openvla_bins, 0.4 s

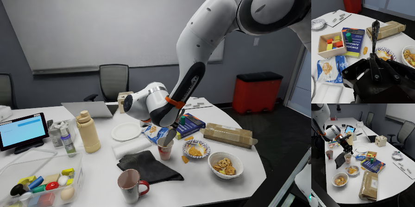R 110 113 810, 63 33 70, 62 32 -71, 7. Camera 630, -7 -90 -42

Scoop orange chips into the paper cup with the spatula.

133 109 123 128 129 128 1
